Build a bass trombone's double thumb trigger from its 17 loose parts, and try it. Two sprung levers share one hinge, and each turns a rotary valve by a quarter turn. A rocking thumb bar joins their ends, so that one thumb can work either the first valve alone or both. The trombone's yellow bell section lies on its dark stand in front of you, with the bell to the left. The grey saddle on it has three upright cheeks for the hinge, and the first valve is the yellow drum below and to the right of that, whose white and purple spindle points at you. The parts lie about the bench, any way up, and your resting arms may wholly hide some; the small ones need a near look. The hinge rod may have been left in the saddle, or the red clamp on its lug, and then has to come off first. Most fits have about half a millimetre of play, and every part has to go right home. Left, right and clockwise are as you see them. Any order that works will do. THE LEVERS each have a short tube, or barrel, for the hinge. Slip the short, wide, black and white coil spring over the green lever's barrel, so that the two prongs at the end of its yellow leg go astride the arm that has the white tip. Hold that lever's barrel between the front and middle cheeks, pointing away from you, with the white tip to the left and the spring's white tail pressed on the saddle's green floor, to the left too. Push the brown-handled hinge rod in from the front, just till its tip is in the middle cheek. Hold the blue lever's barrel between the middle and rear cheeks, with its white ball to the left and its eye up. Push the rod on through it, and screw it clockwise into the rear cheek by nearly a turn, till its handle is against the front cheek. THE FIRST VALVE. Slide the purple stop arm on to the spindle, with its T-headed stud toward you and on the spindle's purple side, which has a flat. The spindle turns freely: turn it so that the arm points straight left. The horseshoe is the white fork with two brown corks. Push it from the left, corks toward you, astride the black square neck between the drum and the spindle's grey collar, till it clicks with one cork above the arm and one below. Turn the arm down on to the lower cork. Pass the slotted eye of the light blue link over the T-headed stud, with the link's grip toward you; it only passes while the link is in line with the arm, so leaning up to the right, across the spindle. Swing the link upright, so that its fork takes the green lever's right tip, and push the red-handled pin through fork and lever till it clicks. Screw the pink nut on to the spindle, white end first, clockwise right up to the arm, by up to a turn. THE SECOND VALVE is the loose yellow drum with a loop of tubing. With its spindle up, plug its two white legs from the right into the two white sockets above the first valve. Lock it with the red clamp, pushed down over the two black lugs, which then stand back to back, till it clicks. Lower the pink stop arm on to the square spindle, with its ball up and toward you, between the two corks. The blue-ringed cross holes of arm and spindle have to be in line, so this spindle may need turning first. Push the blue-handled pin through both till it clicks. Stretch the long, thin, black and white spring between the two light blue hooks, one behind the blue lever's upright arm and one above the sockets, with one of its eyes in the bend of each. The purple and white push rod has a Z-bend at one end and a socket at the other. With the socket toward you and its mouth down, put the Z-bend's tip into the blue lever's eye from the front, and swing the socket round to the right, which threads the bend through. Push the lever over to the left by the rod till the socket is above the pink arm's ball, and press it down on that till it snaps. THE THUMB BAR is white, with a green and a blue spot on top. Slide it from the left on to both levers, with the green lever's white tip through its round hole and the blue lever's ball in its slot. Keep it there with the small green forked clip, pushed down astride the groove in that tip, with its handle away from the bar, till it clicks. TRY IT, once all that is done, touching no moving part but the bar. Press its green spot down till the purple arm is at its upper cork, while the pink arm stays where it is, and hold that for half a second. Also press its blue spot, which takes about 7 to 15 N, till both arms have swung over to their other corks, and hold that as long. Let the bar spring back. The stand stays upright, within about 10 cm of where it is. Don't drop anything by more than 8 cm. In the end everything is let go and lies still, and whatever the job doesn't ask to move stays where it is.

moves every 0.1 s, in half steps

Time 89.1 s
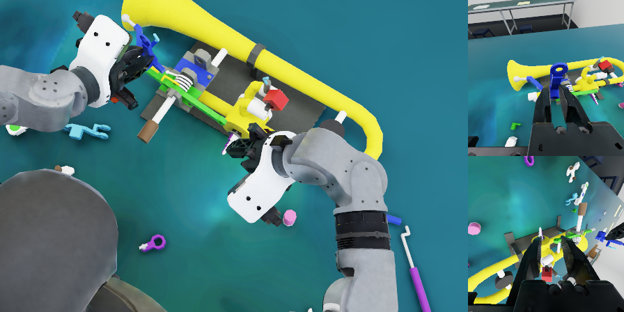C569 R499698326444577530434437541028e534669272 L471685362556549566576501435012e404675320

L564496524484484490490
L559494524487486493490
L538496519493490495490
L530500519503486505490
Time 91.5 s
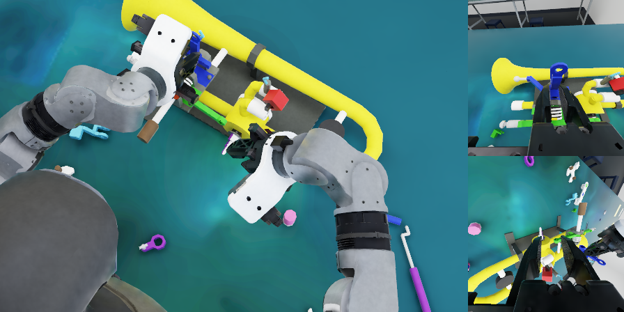C569 R499698326444577530434437541028e534669271 L485691367543552574585503448012e425684323

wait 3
L502496499503498501490
L502492499504494500490
L501500497504496500490
L501508497
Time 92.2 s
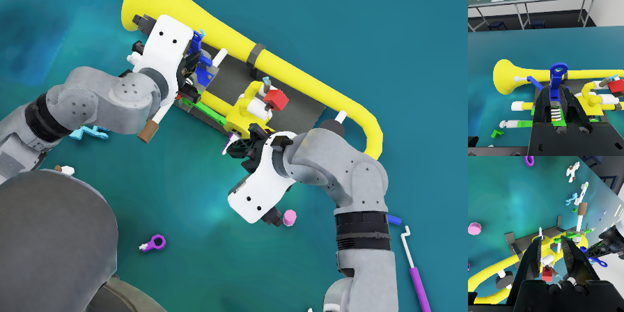C569 R499698326444577530434437541028e534669271 L485690367542551575586504449012e426684323

L499510498
L500514500
L501518497
L499514498
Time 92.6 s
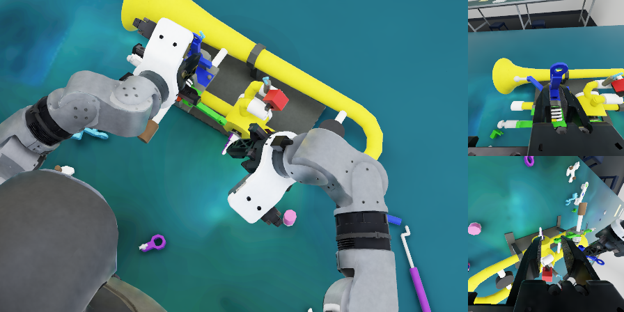C569 R499698326444577530434437541028e534669271 L485692367541550576586505450012e426685323

L501516497
L501516497
L501514497
L501514497
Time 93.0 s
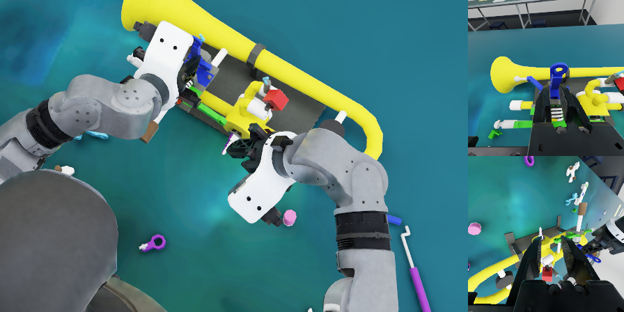C569 R499698326444577530434437541028e534669271 L485694367541550576586505450012e425686322

L501518497
L501516497
L501514497
L501518497
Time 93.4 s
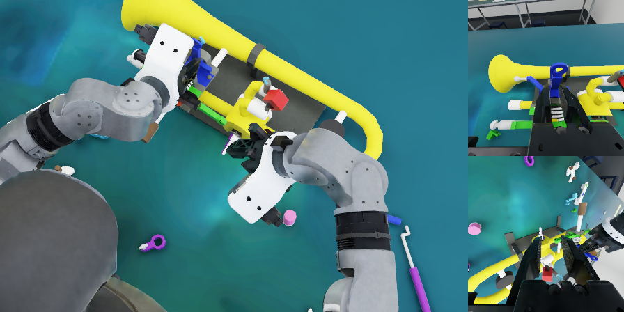C569 R499698326444577530434437541028e534669271 L485696367541550576586505450012e425687322

L501516497
L501510497
L503506496
L500506496
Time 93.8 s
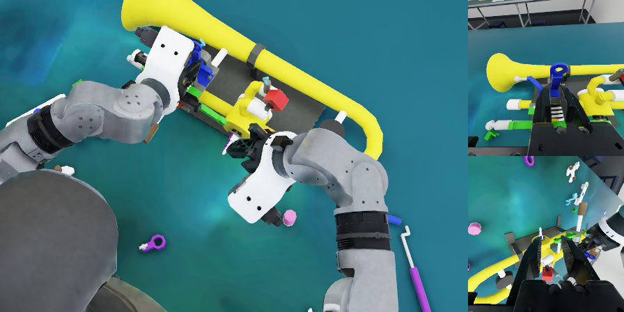C569 R499698326444577530434437541028e534669271 L485697367541550576586505450012e425687321

L501504497
hold
hold
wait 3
R496486506490506512508
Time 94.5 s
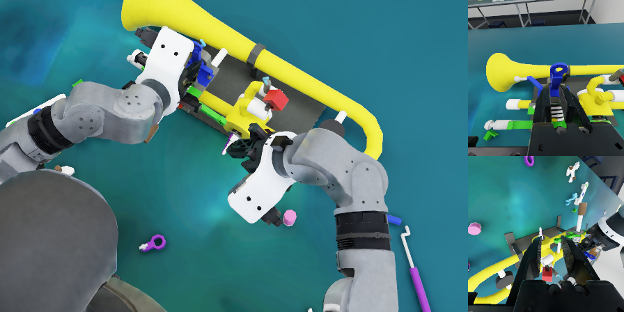C569 R499698326444577530435437542030e534669272 L485697367541550576586504450012e425687321

R492474511482514522508
R489466514476520532500
R487466513475520535500
R487464513475520535500
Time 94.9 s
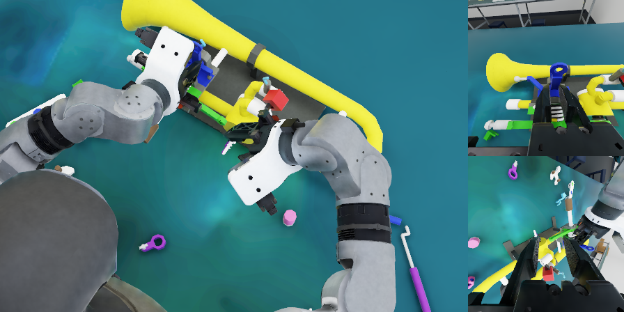C569 R498693328435571527452433557035e533668274 L485697367541550576586504450012e425687321

R487462515475520535500
R492460511475522535500
R494460510477526534500
R499458503479528530500
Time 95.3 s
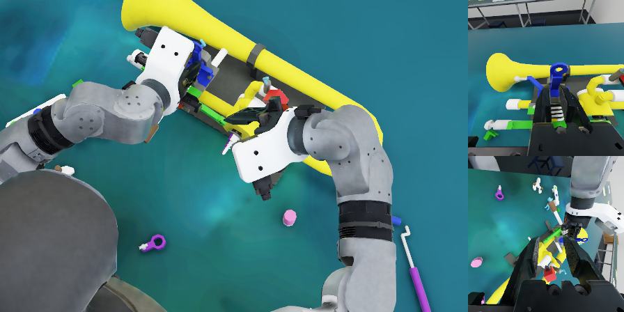C569 R497686330426561528475436572035e533667273 L485697367541550576586504450012e425687321

R502458499481530530500
R506458495482534527500
R509458491484536526500
R514458488487536522500
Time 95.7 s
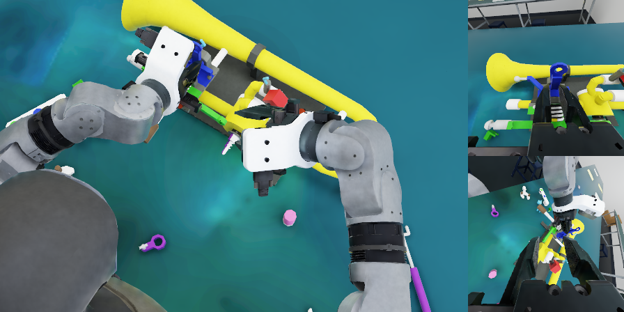C569 R499680329424554537498441581035e536664267 L485697367541550576586504450012e425687321

R513458487488536521500
R516466492491540518500
R518474496494542514500
R520488504499544507500
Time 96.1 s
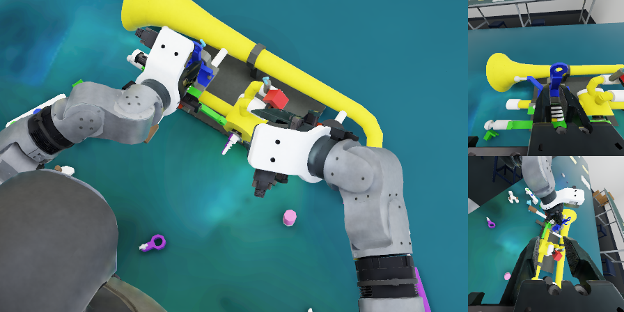C569 R503674327432549555527448581035e537658256 L485697367541550576586505450012e425687321

R522498509504544503500
R522508513507544496500
R523512515508544494500
R517520521512542492500
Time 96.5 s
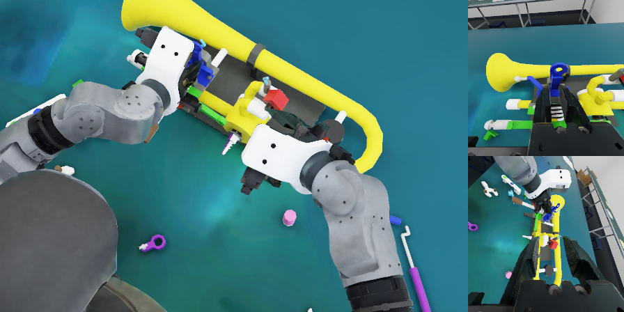C569 R507676329450548572546444569035e537655250 L485697367541550576586505450012e425687321

R513528522514542488500
R496546527521536485500
R481560530525530479500
R482546522520518481500
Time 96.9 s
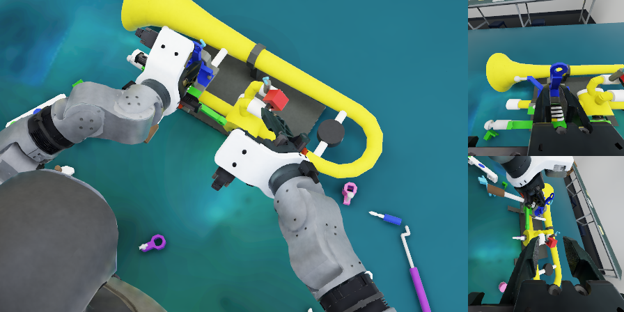C569 R504683333469542585554434552035e537659253 L485697367541550576586505450012e425687321

R481544521523518479500
R476548523529518479500e492578547
R473542518522512482500e489570541
R475532513530514480500
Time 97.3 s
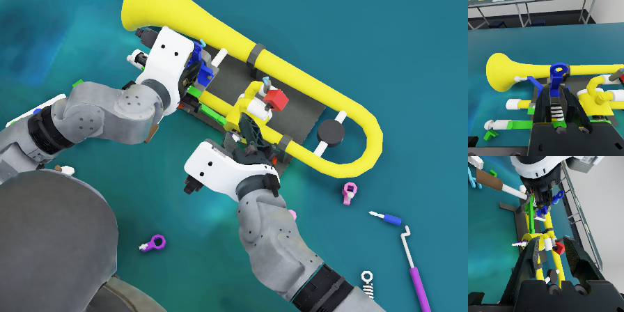C569 R499692337480533592552424538035e536671260 L485697367541550576586505450012e425687321

R462532508540512482500
R462524501531506487500
R466516495534504487500
R453516488541502488500
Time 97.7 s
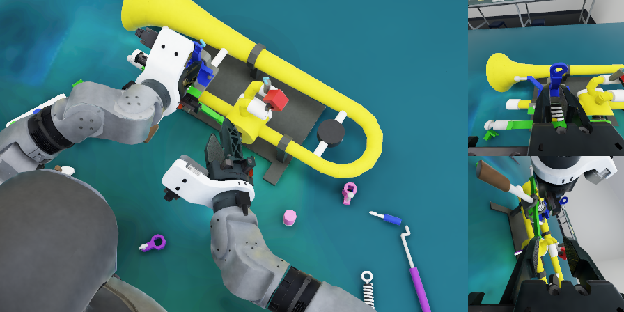C569 R491697337485516598549415521035e531681264 L485697367541550576586505450012e425687321

R430520481547498492500
R428516476552496492500
R426516472552494492500
R428514471547492492500
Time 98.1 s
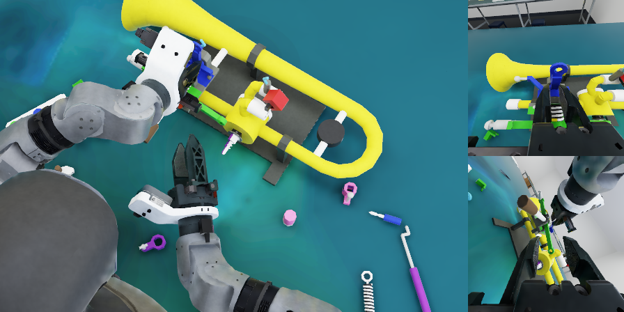C569 R479702334485489598546411497035e523693266 L485697367541550576586505450012e425687321

R446508478535494494500
R454506480530494494500
R456506479528494497500
R453506479526492498500
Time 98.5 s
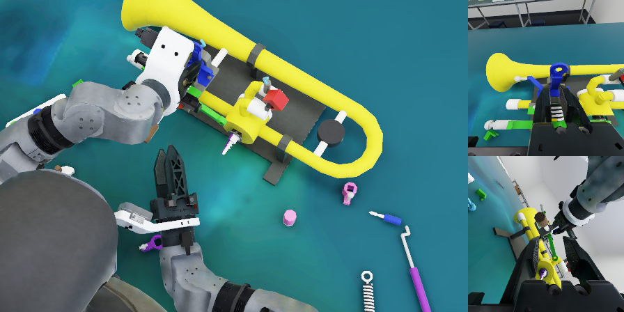C569 R473704332484474595544412483035e516698268 L485697367541550576586505450012e425687321

R461504479521492498500
R466502481519494497500
R472498485513494498500
R479496493507496501500
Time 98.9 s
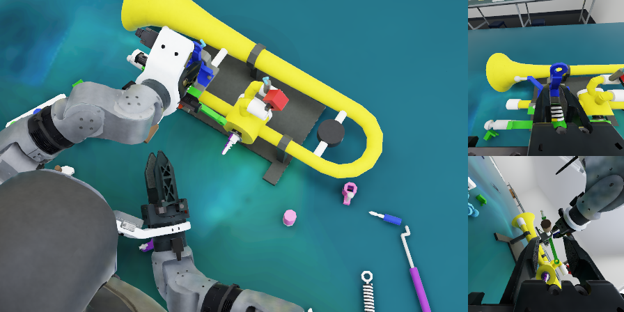C569 R470705330483467593542413477035e512700268 L485697367541550576586505450012e425687321

R481496498504498500500
R481496503504500500500
R484496504503502501500
R484496504
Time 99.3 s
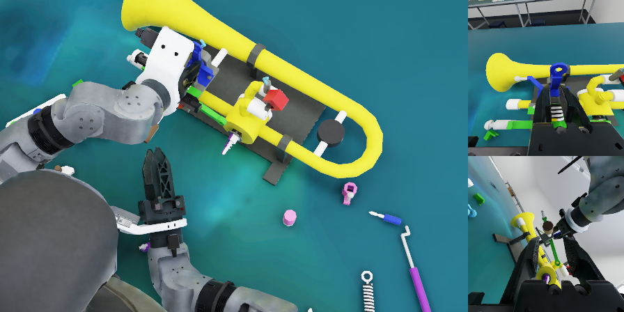C569 R469705332485466593542413475035e511701269 L485697367541550576586505450012e425687321

R484496504503502501500
R484498499
R487496496
R487496493
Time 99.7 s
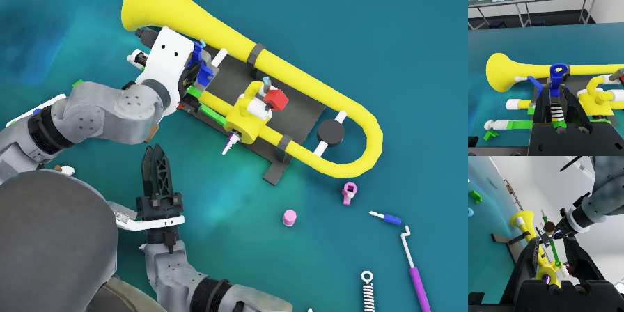C569 R468705333487466593541412474035e509701270 L485697367541550576586505450012e425687321

R487496493
R487496491
R487496491
R487496493
R490494494
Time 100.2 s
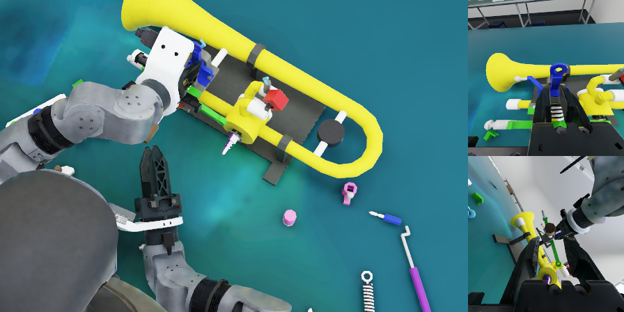C569 R468705333486466593541413474035e509701269 L485697367541550576586505450012e425687321

R494496496
R496498497
hold
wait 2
R497494513500500500495
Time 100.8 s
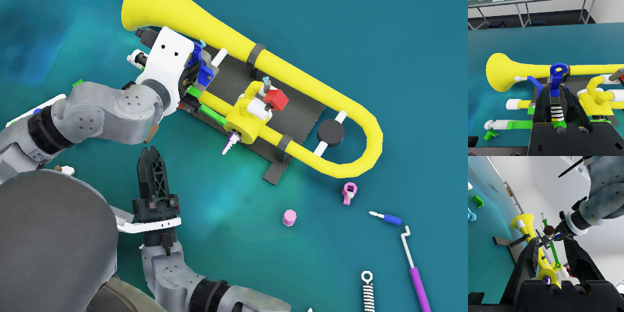C569 R467705332485465592542413474035e509701270 L485697367541550576586505450012e425687321

R496490522501500502495
R498488528
R502494526
R503498519499500503500
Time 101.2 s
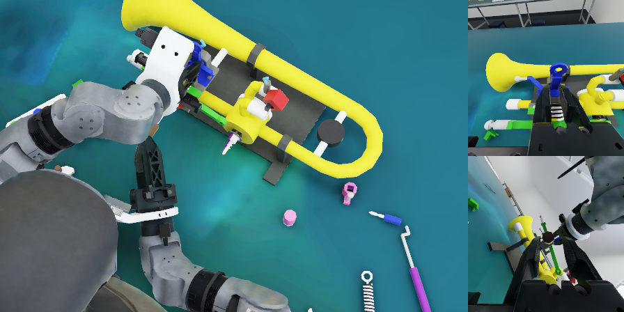C569 R466703336485463592543414473031e508701272 L485697367541550576586505450012e425687321

R502498517
R504498516
R502496517
R502496517
